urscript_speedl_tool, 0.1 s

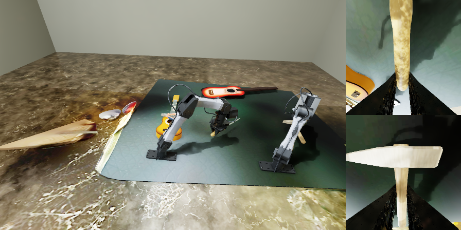R 893 832 1026, 2 100 1, 97 -2 -22, 21. L 289 828 960, -11 99 13, 60 17 -78, 24. Camera 914, 0 57 82, 100 0 0

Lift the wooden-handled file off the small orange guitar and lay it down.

speedl(in_tool([0.026, 0.097, 0.067, 0.01, 0.00, -0.10]), a=5) # right
rq_move(255) # right
speedl(in_tool([0.002, 0.043, 0.104, 0.04, -0.04, -0.14]), a=5) # left
rq_move(255) # left
